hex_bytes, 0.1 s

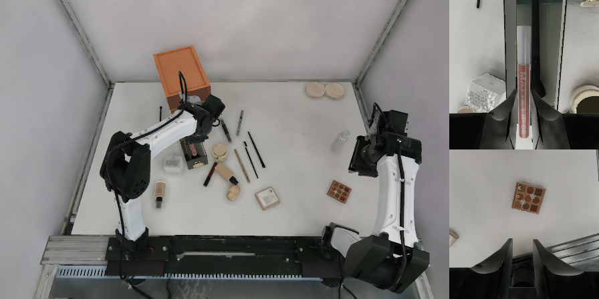R 389 744 369, 14 91 40, 94 0 -34, 23. L -135 830 537, -35 80 49, 92 20 33, 13. Camera 940, -1 86 51, 100 1 0

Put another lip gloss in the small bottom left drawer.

800800800800800800BAC7FD7FB80C80E7FF7FFFFF
